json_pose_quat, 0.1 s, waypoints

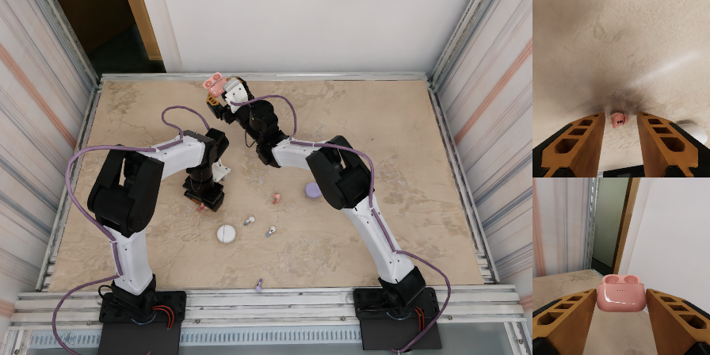R 544 128 179, 76 63 12, 60 -77 22, 60. L 273 175 15, -12 6 -99, -49 -87 1, 35. Camera -177 17 950, 49 -1 -87, -2 -100 1
{"right": {"position": [0.544, 0.128, 0.179], "rotation": [0.175, -0.595, -0.292, -0.728], "gripper": 0.060}, "left": {"position": [0.273, 0.175, 0.015], "rotation": [0.012, -0.965, 0.254, 0.063], "gripper": 0.035}}

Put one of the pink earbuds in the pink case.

{"right": {"rotation": [0.174, -0.595, -0.289, -0.729], "gripper": 0.018}, "left": {"position": [0.276, 0.176, 0.014], "rotation": [0.018, -0.965, 0.254, 0.057], "gripper": 0.036}}
